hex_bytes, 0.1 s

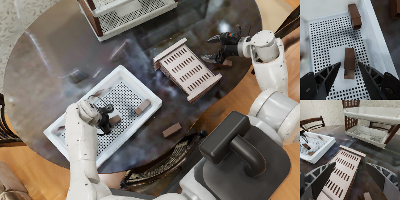R 246 1005 634, -74 59 32, 40 1 92, 79. L -183 1159 360, 28 94 18, 54 0 -84, 47. Camera 1209, 0 93 37, 100 0 0

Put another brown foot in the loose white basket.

8008008008008008000008037FA823800800800680
